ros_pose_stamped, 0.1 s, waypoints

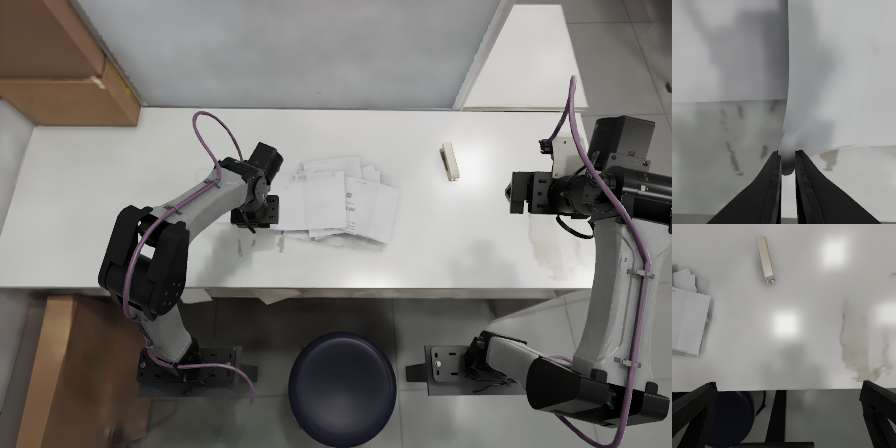R 276 -356 310, 44 0 -90, -2 -100 -2, 90. L 318 172 57, 4 2 -100, 2 -100 -2, 8. Camera -28 8 952, 36 -2 -93, -1 -100 1
right_pose: {position: {x: 0.2756, y: -0.3559, z: 0.3102}, orientation: {x: -0.974, y: 0.012, z: -0.228, w: 0.005}}
right_gripper: {position: 0.0896}
left_pose: {position: {x: 0.3178, y: 0.1724, z: 0.0575}, orientation: {x: -1.000, y: -0.011, z: -0.018, w: 0.010}}
left_gripper: {position: 0.0084}

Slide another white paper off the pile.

right_pose: {position: {x: 0.2756, y: -0.3558, z: 0.3102}, orientation: {x: -0.974, y: 0.012, z: -0.228, w: 0.005}}
left_pose: {position: {x: 0.3224, y: 0.1990, z: 0.0613}, orientation: {x: -1.000, y: 0.004, z: -0.029, w: -0.002}}
left_gripper: {position: 0.0000}
